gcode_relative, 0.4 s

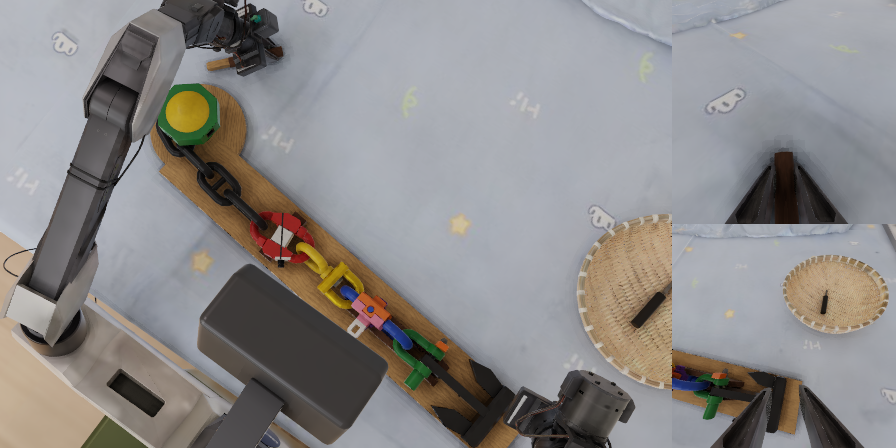R 281 -295 192, 34 5 -94, 12 -99 -1, 27. L 528 352 13, 36 -34 -87, -69 -72 0, 17. Camera 167 -38 1190, 15 11 -98, 58 -82 0

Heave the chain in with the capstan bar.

T1 G91 G1 X0.0 Y0.0 Z0.0 A0.0 B0.0 C0.0 S27.1
T2 G91 G1 X-0.3 Y-0.8 Z29.5 A0.0 B0.2 C0.0 S0.0
